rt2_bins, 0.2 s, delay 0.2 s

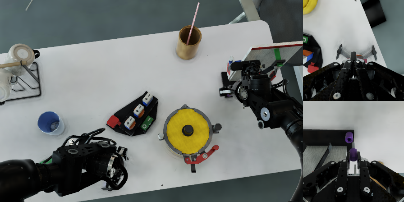R 496 -315 114, 37 -1 -93, 3 100 0, 18. L 271 98 154, -2 -11 -99, -90 44 -3, 0. Camera 184 16 1219, 27 -4 -96, -14 -99 0

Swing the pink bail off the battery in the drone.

0 129 127 127 128 128 128 255 127 129 128 129 129 128 255
